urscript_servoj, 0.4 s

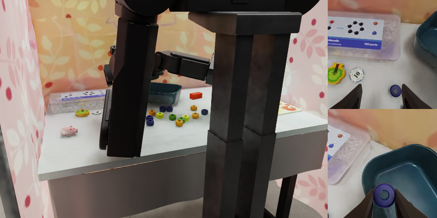R joints -37 8 56 -85 -30 -28 52, 528 48 104, 67 35 -65, 45 -89 -1, 26. L joints 7 -6 -16 114 -3 20 -73, 431 181 126, 74 6 -67, 8 -100 0, 51. Camera -578 382 391, 87 -35 -34, -37 -93 1
servoj([-0.6503, 0.1412, 0.9792, -1.4828, -0.5257, -0.4934, 0.9109]) # right
rq_move(188) # right
servoj([0.1213, -0.1132, -0.2796, 1.9945, -0.0499, 0.3516, -1.2807]) # left
rq_move(126) # left

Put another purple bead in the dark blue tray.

servoj([-0.7291, 0.1869, 0.9351, -1.3073, -0.6454, -0.2642, 0.7849]) # right
rq_move(225) # right
servoj([0.0976, -0.0728, -0.3197, 1.9050, -0.0370, 0.3445, -1.2758]) # left
